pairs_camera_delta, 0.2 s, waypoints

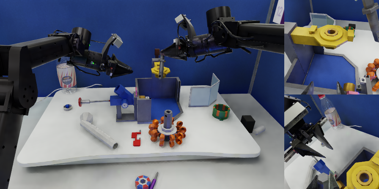R 69 -131 703, -87 8 50, 50 5 86, 12. L -46 -84 764, 92 20 33, 21 46 -86, 28. Camera 465, 0 -88 -48

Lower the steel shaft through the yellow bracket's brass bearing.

R: position x=-1 y=-32 z=+1 rotation rx=+13.1 ry=-3.8 rz=-2.4 grip=-12 | L: position x=+0 y=+0 z=+0 rotation rx=-0.1 ry=+0.0 rz=+0.0 grip=+1
